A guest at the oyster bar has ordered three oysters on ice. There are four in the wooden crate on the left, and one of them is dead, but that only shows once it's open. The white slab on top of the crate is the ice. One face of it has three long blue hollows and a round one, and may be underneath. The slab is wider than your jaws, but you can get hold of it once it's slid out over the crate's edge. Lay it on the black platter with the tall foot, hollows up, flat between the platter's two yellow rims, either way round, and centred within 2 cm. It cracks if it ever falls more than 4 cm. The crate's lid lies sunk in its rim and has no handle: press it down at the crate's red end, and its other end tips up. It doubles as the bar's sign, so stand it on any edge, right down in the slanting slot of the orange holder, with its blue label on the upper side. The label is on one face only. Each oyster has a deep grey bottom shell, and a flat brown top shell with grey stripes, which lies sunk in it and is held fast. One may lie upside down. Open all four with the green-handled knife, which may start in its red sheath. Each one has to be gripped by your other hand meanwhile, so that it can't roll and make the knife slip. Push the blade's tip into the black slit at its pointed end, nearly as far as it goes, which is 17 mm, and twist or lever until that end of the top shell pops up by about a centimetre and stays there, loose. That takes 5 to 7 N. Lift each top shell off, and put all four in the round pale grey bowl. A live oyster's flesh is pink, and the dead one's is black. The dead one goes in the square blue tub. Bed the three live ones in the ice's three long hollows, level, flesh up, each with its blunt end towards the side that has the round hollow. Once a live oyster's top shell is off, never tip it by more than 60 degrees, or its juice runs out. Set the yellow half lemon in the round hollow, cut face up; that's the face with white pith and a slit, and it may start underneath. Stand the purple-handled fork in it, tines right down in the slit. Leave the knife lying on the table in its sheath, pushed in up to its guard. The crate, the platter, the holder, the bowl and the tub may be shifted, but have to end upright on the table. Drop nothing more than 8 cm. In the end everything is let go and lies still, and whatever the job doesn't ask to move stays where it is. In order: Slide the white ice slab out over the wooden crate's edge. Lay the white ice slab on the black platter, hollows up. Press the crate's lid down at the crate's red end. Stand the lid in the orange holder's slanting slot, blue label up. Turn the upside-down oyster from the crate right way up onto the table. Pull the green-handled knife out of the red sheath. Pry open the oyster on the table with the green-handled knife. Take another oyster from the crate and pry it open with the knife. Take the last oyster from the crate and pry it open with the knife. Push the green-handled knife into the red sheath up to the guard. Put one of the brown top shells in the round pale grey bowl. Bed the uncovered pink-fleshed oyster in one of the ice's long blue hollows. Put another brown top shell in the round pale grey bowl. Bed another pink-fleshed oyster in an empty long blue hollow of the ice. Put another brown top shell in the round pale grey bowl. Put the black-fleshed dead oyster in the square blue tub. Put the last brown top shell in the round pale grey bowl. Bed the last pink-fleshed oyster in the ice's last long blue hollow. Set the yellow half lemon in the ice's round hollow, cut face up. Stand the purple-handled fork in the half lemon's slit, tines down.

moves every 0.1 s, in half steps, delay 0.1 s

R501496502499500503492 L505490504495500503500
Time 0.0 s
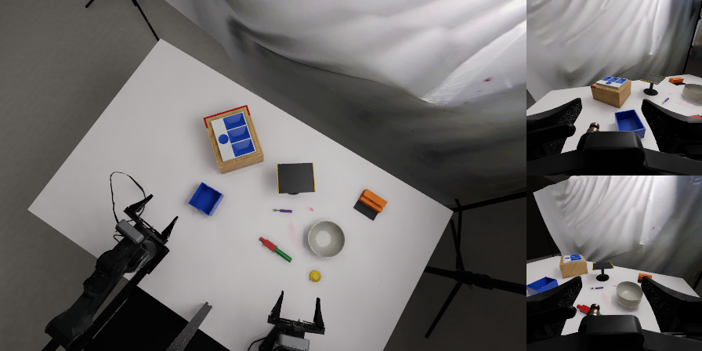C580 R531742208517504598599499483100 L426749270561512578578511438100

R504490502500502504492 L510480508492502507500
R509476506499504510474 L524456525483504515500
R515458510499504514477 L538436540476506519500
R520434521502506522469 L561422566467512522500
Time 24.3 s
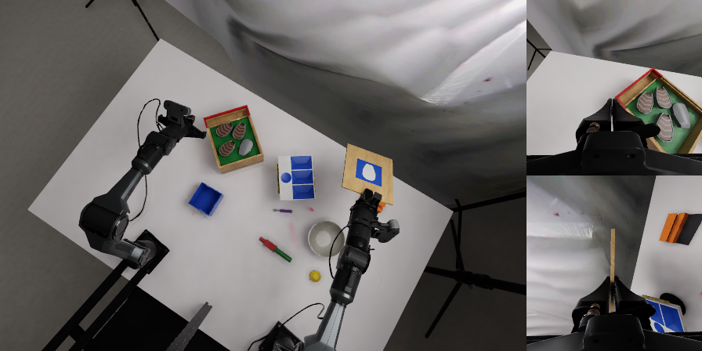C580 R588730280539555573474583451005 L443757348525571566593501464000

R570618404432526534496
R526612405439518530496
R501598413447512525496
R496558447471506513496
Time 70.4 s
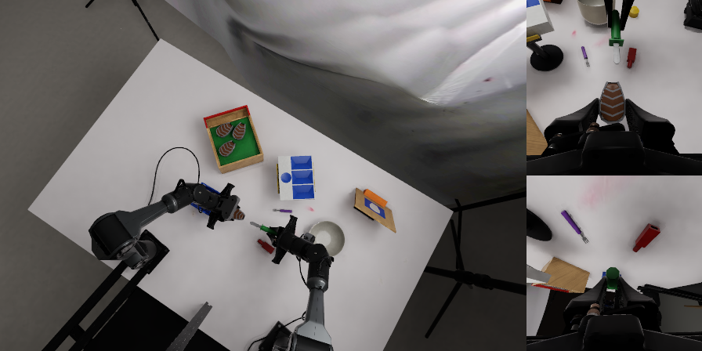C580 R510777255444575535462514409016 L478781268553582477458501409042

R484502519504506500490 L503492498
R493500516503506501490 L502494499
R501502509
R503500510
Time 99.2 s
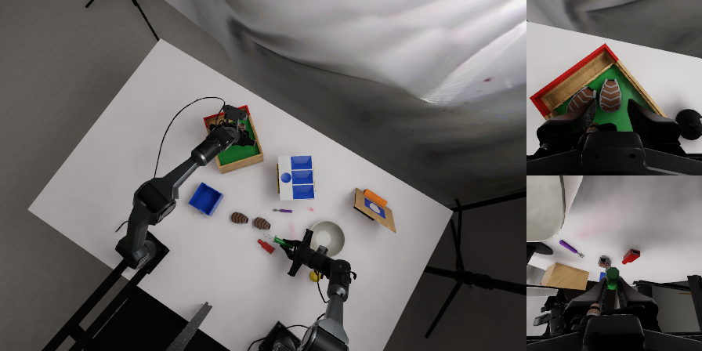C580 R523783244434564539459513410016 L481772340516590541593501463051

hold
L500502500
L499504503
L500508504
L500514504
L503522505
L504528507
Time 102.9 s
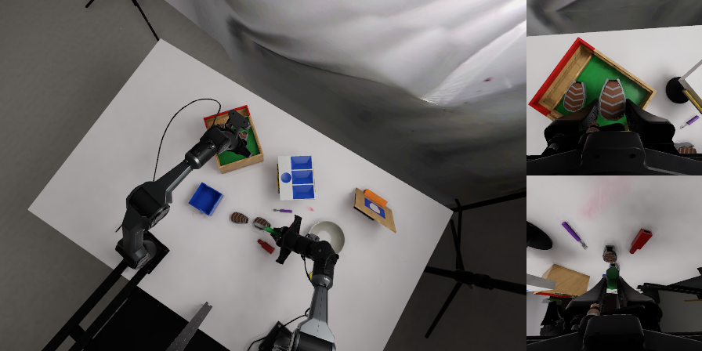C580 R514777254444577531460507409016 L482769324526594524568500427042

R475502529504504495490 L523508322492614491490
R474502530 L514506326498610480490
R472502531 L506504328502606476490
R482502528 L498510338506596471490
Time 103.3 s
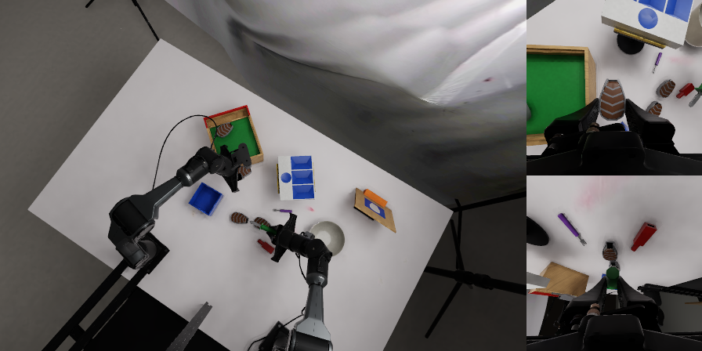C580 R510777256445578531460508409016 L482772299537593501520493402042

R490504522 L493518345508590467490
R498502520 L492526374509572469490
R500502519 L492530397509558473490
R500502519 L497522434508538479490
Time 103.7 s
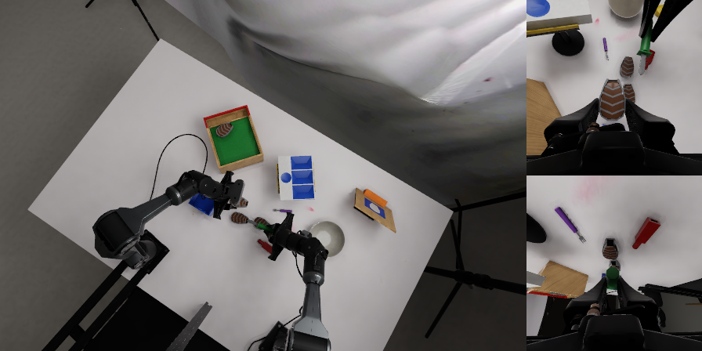C580 R508777256445578531460508409016 L479777276546587483472495404042

R500502519 L500516458507524484490
R499500514 L504502479503512489490
R500500507 L507494489502506492490
L508490493500502496490
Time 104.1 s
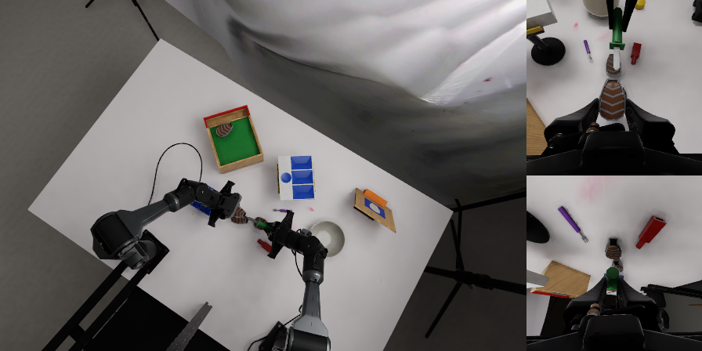C580 R508777258446578532459509409016 L478782270549585480460501408042

L506490491
L506490491
L506488491
L505490492
L504492495
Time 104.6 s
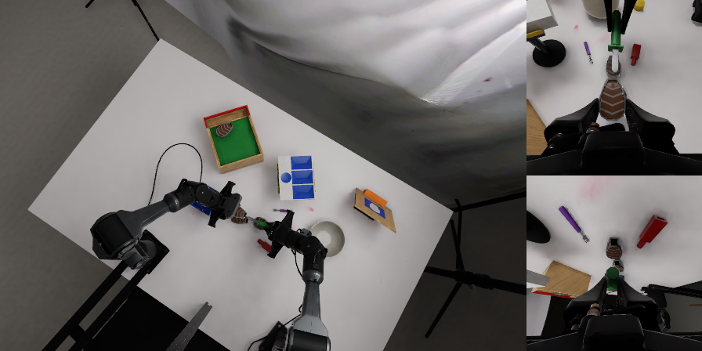C580 R508777259446578533458509410016 L478781270549585480460502409042

L502496496
L501498497
hold
hold
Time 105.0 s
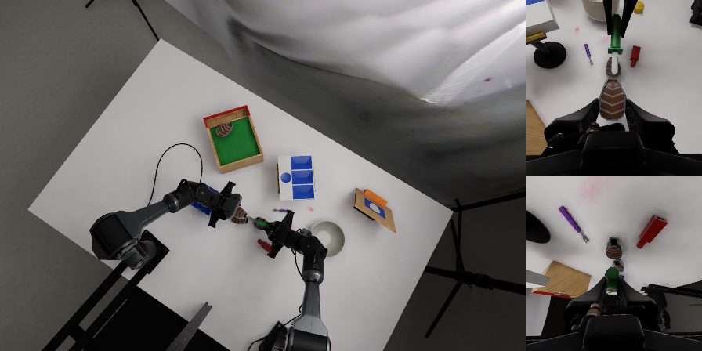C580 R508777259446578533458509410016 L478780270550584479460502408042

hold
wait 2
R497500502499500503490
R495502503
R490502506498498504490
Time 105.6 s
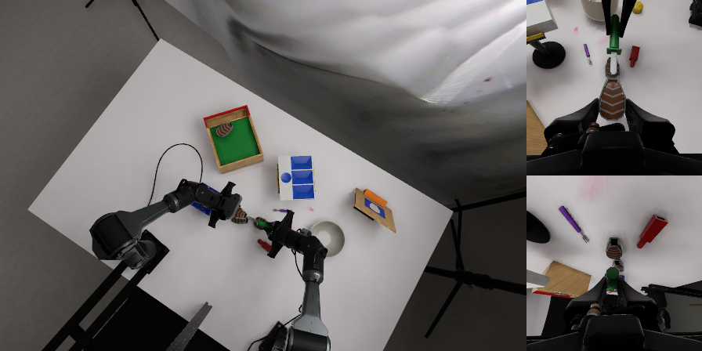C580 R508778259446578533458509410016 L478780269550584479459501409042

R485504507496498505490
R488506503496498505490
R490508499496498505490
R492508495
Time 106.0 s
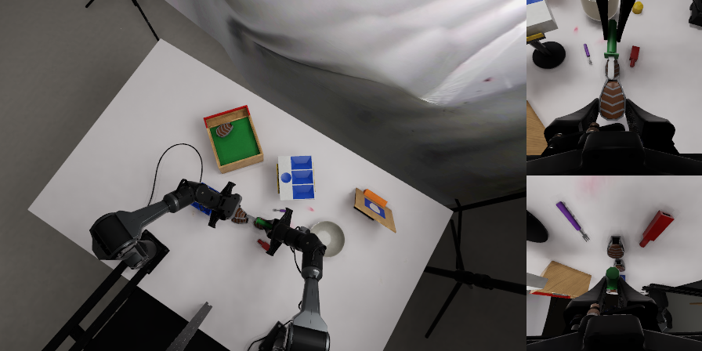C580 R507779260445577532458508410016 L478780269550584479459501409042

R493506497
R495502496
R494502494
R495502496
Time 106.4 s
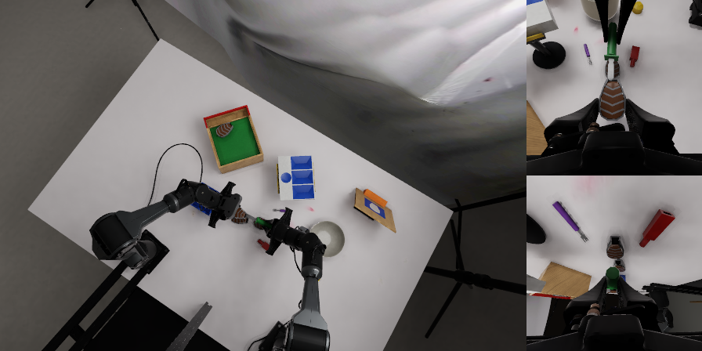C580 R507779260445577532457507410016 L478780269550584479459501409042

R495502496
R495502496
R497502495
R497502495
R498500497
hold
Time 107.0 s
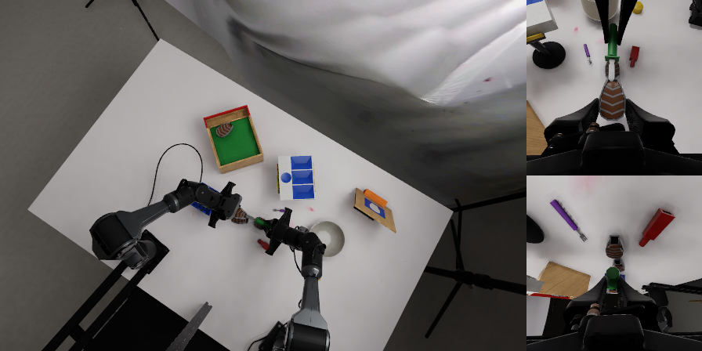C580 R506779260444577531458507409016 L478780269550584479459501409042

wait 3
R502502499
R502504499
R502506499
R500506500
R495506503
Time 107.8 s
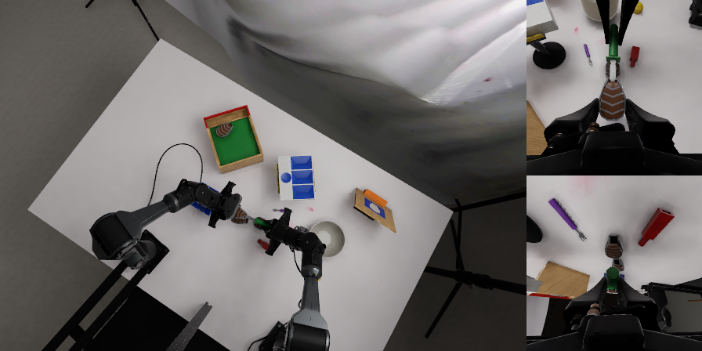C580 R506779260444576531459506409016 L478780269550584479459501409042

R490504506
R485504507499502503490
R483504510
R489510509505502511490
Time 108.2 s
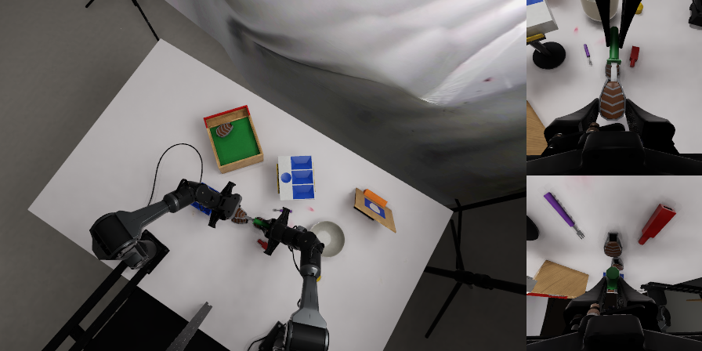C580 R504779260443576531459506409016 L478780269550584479459501409042

R492514507510502520490
R497520507515502528490
R497520502515502533490
R497516502512502528490
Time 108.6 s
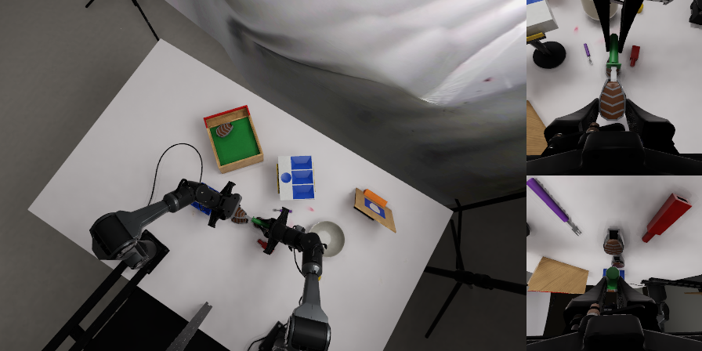C580 R503782261433566535458506409016 L478780270550584479459502409042

R497514502510502524490
R499514503510502524490
R498514501511502526490
R498514501509502523490
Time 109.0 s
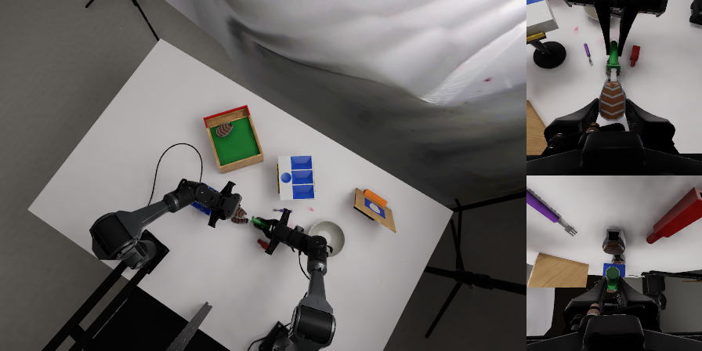C580 R502784262426555538458506410016 L478780270550584479459502409042

R497512499507502519490
R499510498505502511490
R501508497501502506490
R502506496
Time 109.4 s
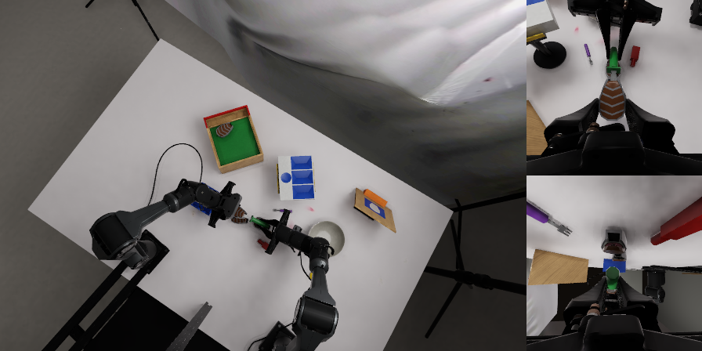C580 R501785262421546541457506410016 L478780270550584479460501409042

R502504496
R502504496
R502506496
R503504498
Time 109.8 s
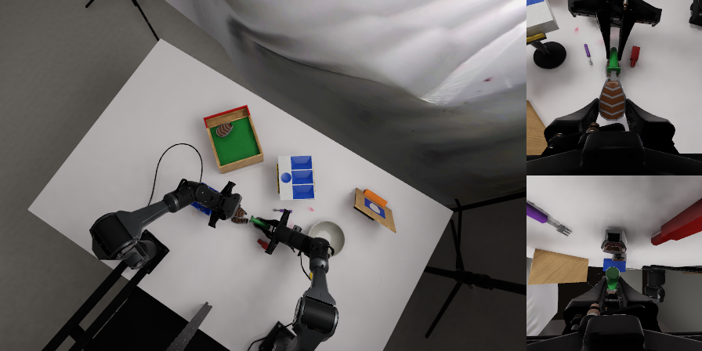C580 R501785262421545541457506410016 L478780270550584479460501409042

R502504499
R502504499
R502504499
R502504499
R503504501
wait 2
R508500498497500495490 L497500499
R513498494495500489490
R524488490491500477490 L494498501
R536480485486500466490 L490496503
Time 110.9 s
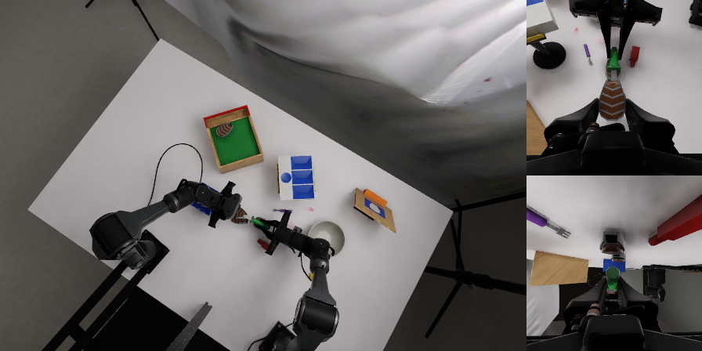C580 R502785261422547540456505410016 L478780269550584479459501409042

R540472473485500464490 L493502511500484500490
R539468465489500467490 L495506519500470500490
R530476456494500478490 L505518535499444503490
R520486453497500488490 L511528545499426505490
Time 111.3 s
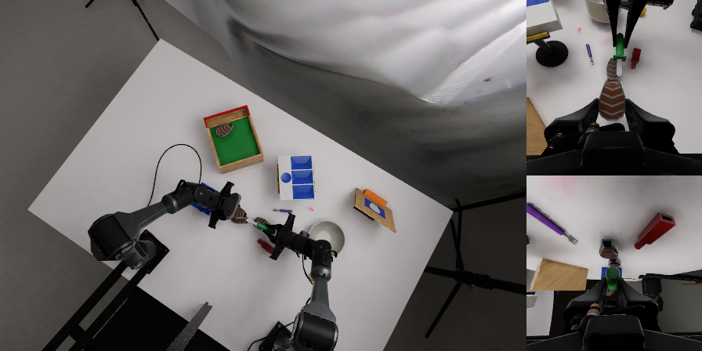C580 R508783256431563535458504409016 L478780270552584482467500406042

R511498461 L515534545498416508490
R507504470 L517538543496412509490
R505498485505500497490 L514540538496422509490
R503490498506500499490 L510540536498432508490
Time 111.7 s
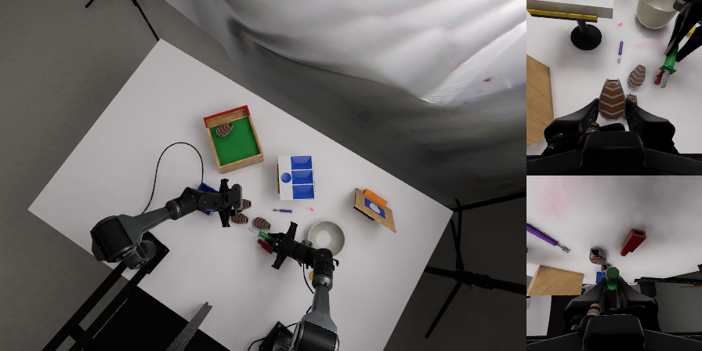C580 R509784249433566533458502409016 L482783276552585504512498401042

R501484506506502499490 L511532533500442507490
R502482508507502500490 L512524532502448503490
R501482509507502500490 L514520531504454502490
R501482509507502500490 L516520530503456501490
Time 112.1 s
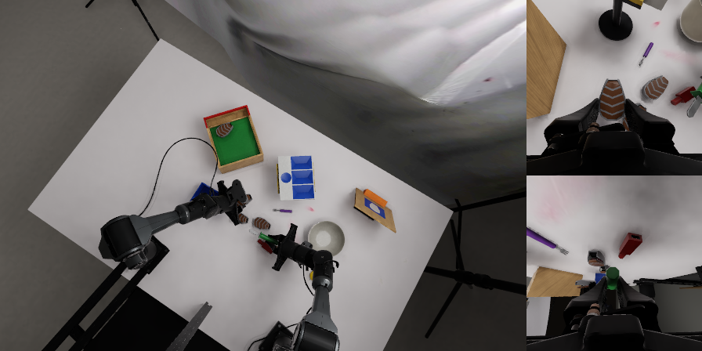C580 R510785248433567533458503409016 L483788279543588519545497410042

R500486507 L519520531501454502490
R500490504 L521522531501450502490
R501496502 L519524531500448504490
L515526528500446504490
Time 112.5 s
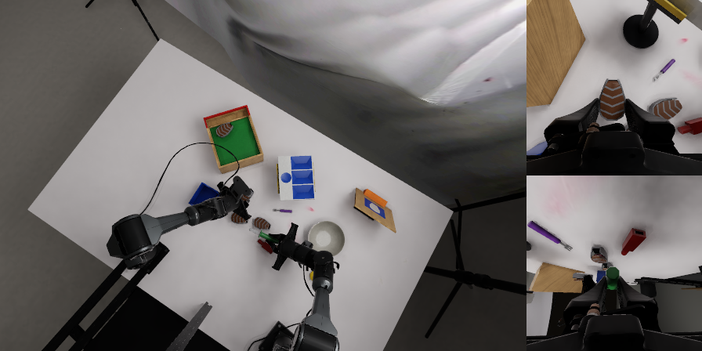C580 R510783249433566535458506410016 L486791284535589530568498427042

L512528523500456504490
L510530520500464504490
L506532513502480503490
L502534508502492503490
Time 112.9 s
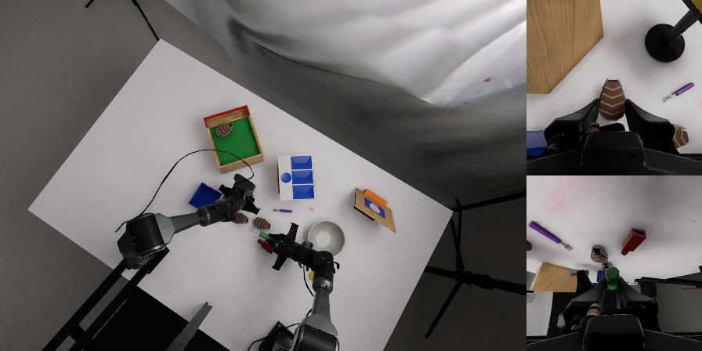C580 R510783249433566535458506410016 L488794287524590537584499446042

L501530506
L502528503
L505520501
L505514501
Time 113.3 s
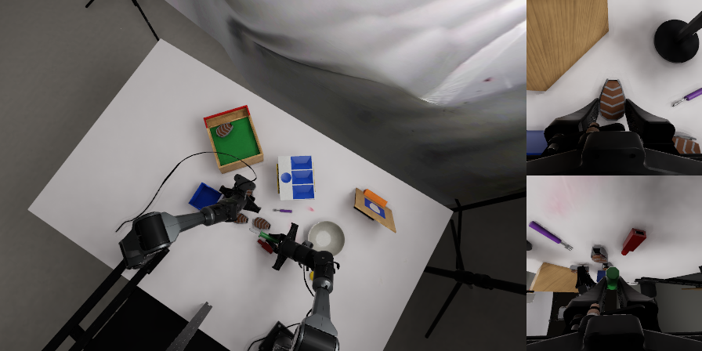C580 R510783249433566535458506410016 L488798288522590538587501450042

L504512500
L504512500
L504512500
L504510500501506502490
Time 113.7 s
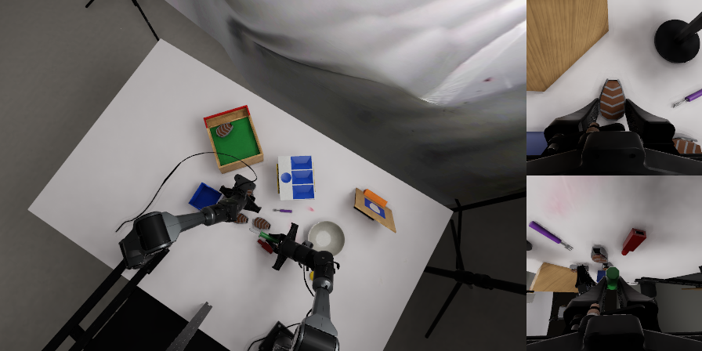C580 R510783249433566535458506410016 L488798288522590538587500450042

L503508501
L500504500
hold
hold
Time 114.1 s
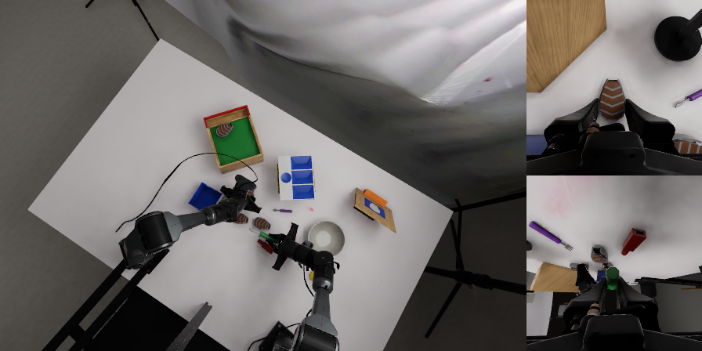C580 R510783249433566535458506410016 L489799288522590538586501449042

hold
hold
L500502500500500500517
L500502500500500500517
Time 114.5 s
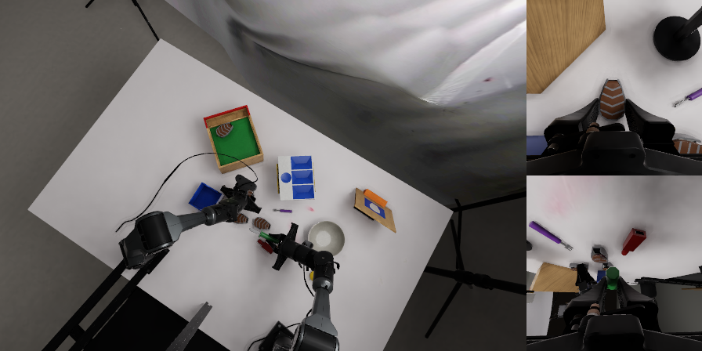C580 R510783249433566535458506410016 L489799288522590538585501448042

L500500500500500500514
hold
hold
hold
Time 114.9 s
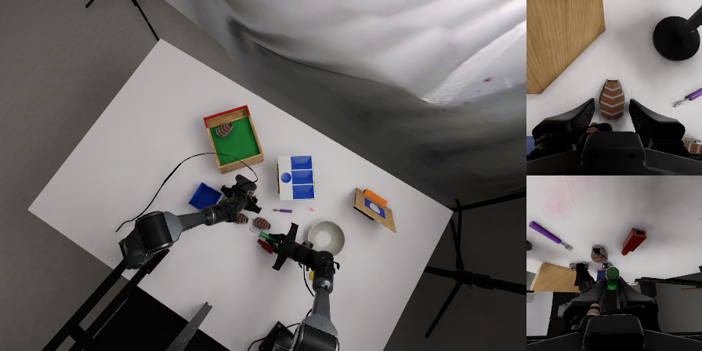C580 R510783249433566535458506410016 L489799288523590538585501448057

hold
L497494499
L496486498
L495474496
L494460494
L492444498
L489434502
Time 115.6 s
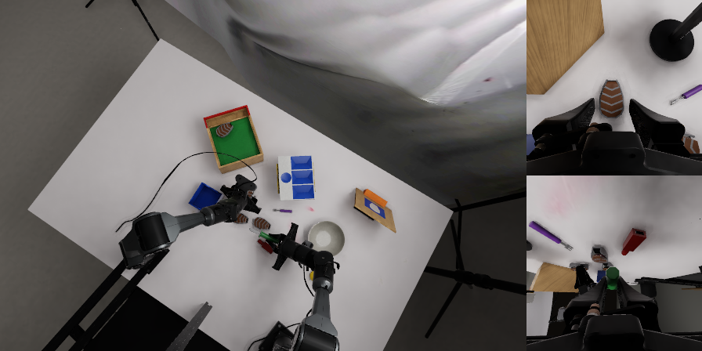C580 R510783249433566535458506410016 L489796287523590538585501447057

L486416520502502499500
L484402535
L473392568502508499500
L461390589500510500500
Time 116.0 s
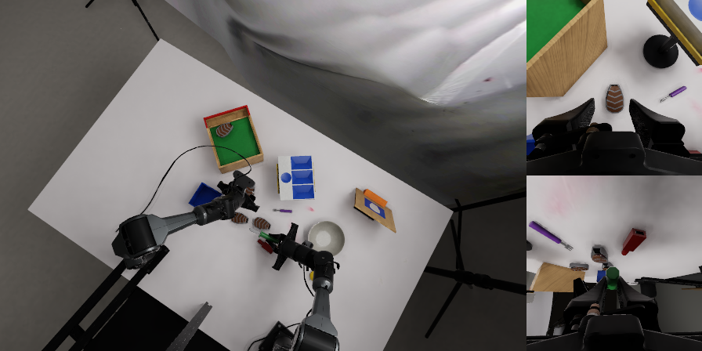C580 R510783249433566535458506410016 L487784290524589538583502445057

L447404616500516500500
L443416630500520500500
L440428640500524500500
L438434641500526500500
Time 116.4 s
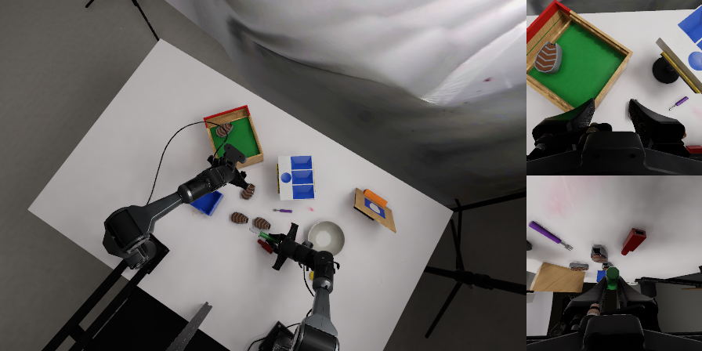C580 R510783249433566535458506410016 L478768313527589536577502437057

L441458634500524500500
L445474625498524501500
L454506605498520501500
L462528588498518501500
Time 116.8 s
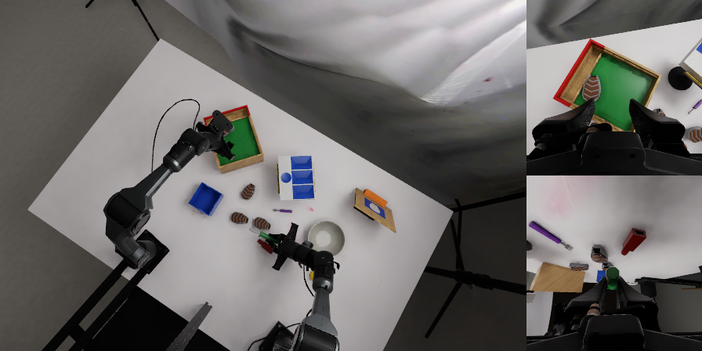C580 R510783249433566535458506410016 L469763333531589533570502428057

L475546559497512499500
L484550540497508499500
L495530522
L500510516
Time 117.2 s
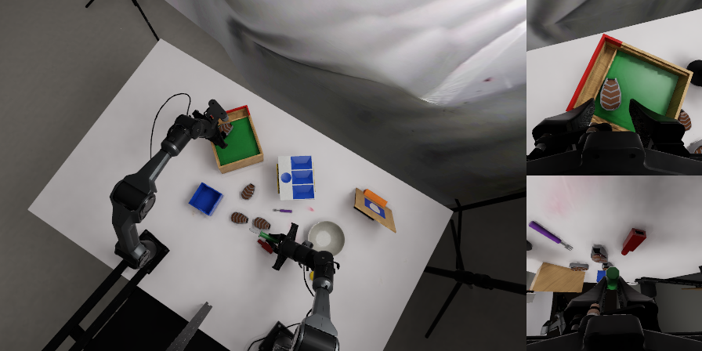C580 R510783249433566535458506410016 L464772342531591528565501424057

L503494512
L503490510504500495500
L502490508
L502490508
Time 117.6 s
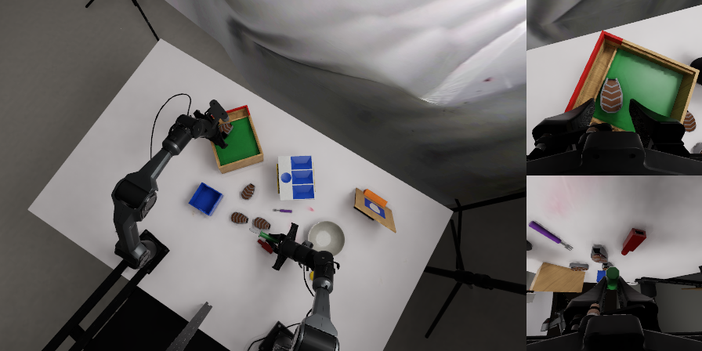C580 R510783249433566535458506410016 L464773343532591528564502423057

L501490506
L501492506
L501492506
L499492505
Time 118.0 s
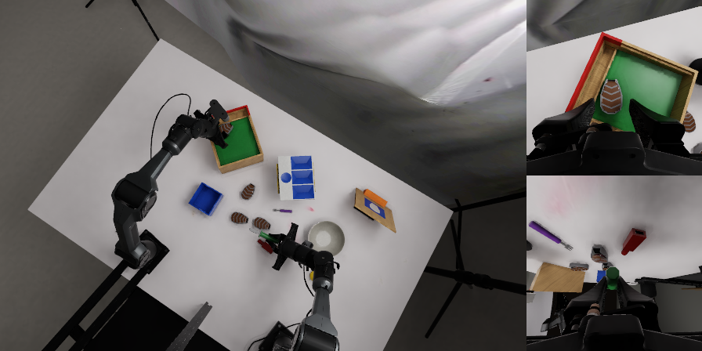C580 R510783249433566535458506410016 L465773343532590528564501423057

L500494504
L499496503
hold
hold
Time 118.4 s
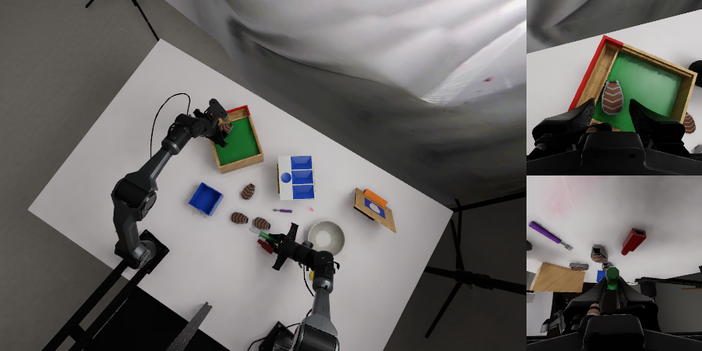C580 R510783249433566535458506410016 L465772343533590529564501423057

hold
L500502500
L502504499
L503510501
L504516502
L505526501
L505538501
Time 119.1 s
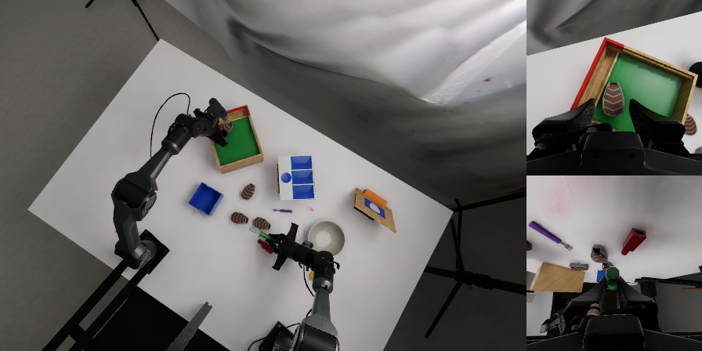C580 R510783249433566535458506410016 L465773344534589530564502423057

L504540500
L502542496
L500534493
L499526494
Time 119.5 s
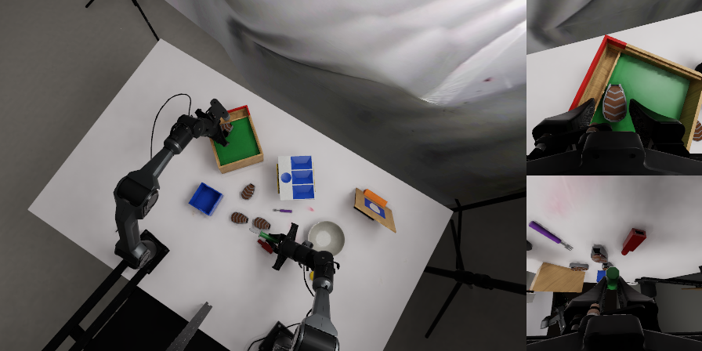C580 R510783249433566535458506410016 L466776345534589531564502424057

L499520494
L498516492
L499516491
L499516491
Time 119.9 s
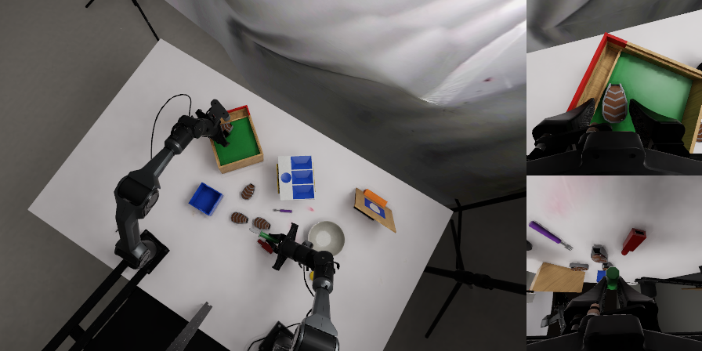C580 R510783249433566535458506410016 L466777345534589531564502423057

L499514494
L498510497
L499506498497500499460
L500502500499500498460
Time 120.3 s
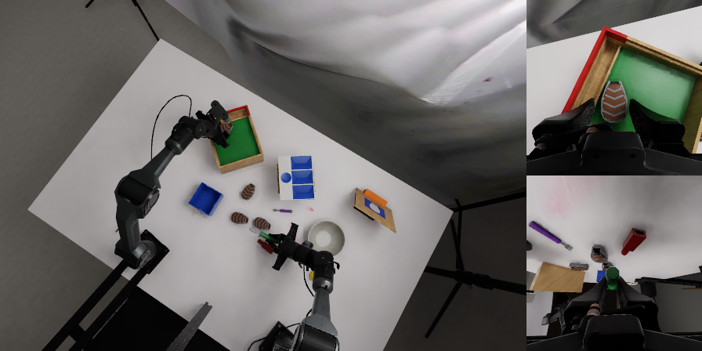C580 R510783249433566535458506410016 L465779345533590529564501423050

L502500499500500500460
L502500499500500500460
L500500500500500500460
L498500501500500500460
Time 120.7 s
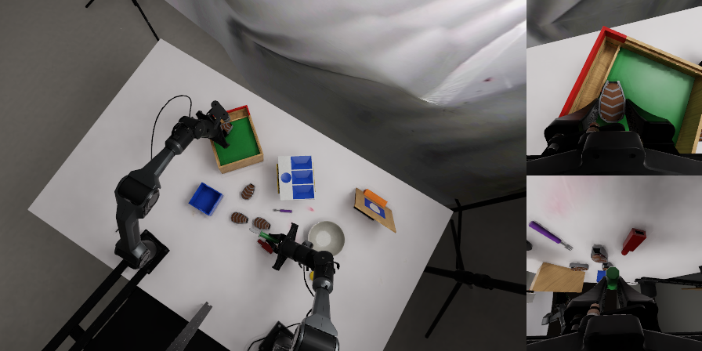C580 R510783249433566535458506410016 L466779345534590529564501423042

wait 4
R503492505499500494490 L499492498
R509484511497500488490 L499484498
R517474520495500480490 L499468498
R522470524493500474490 L499450498
R522474522493502474490 L501438483502506499490
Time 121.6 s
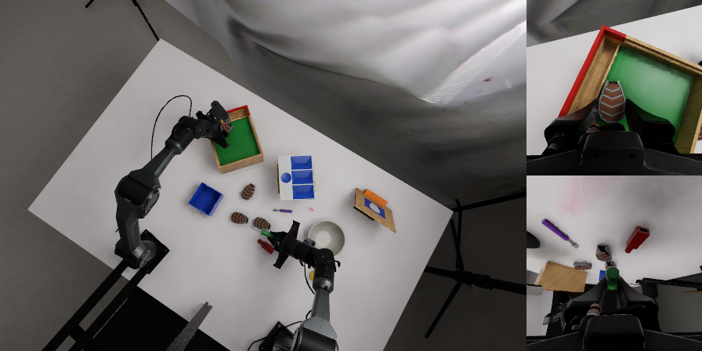C580 R512779252438571534458507409016 L466778344533590527564500423042

R521478520495502477490 L506430471503512498490
R511490514497502483490 L512442434507528496490
R501498513498502489490 L520462401505542497490
R485504514500502493490 L532476364504558495490
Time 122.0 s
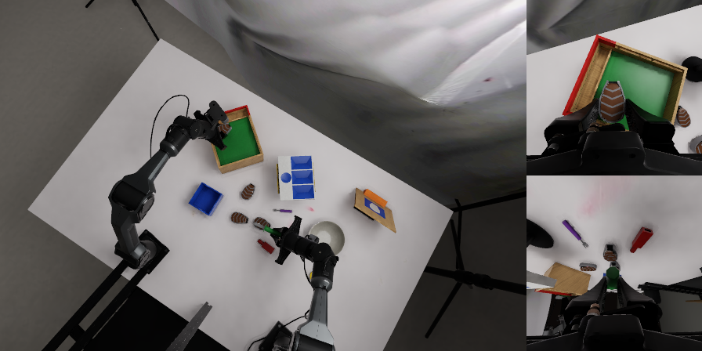C580 R514776254444576532459508409016 L465771338536590526558500418042

R476506519 L539478348506566491490
R473508521 L540482342508568490490
R474508523 L540488342510568489490
R483510518 L538504346508566490490
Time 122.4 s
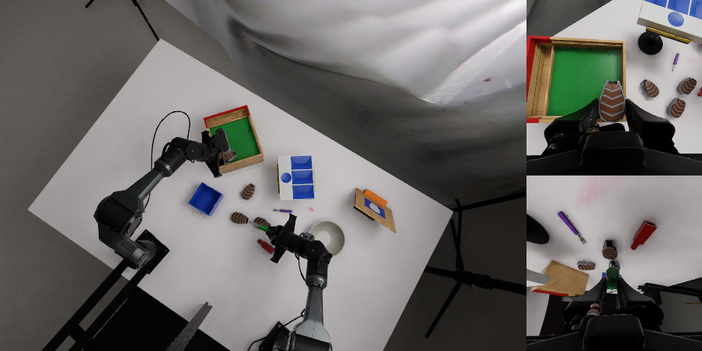C580 R510776255445577532460509409016 L470770314545588511526499404042

R492510514 L536514347508566490490
R499508510 L535526346507566489490
R501508509 L535534346507566489490
R502508511 L533530361507560489490
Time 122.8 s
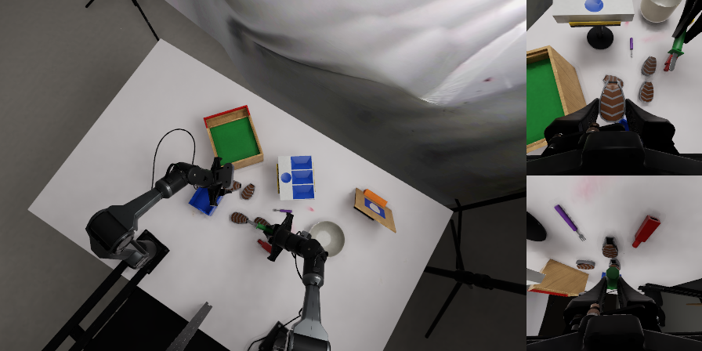C580 R508776256445577532460510409016 L475776285551586493485501401042

R501506509 L529526377505552490490
R501504506 L521512415505536492490
R500502504 L515504444503526493490
L510496470503514493490
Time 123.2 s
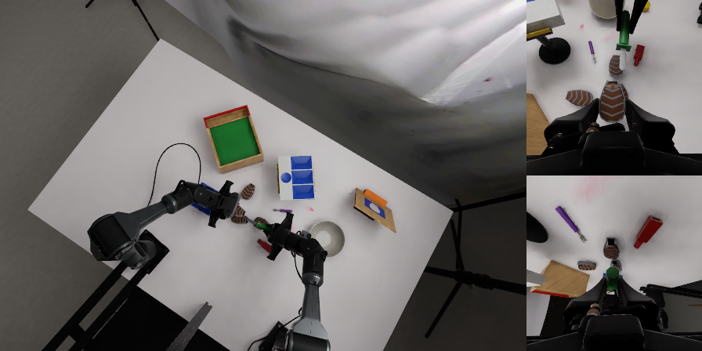C580 R508777257446578533459510409016 L478781270550585483463503407042

L508492486501506495490
L505492492
L503490493
L503490493
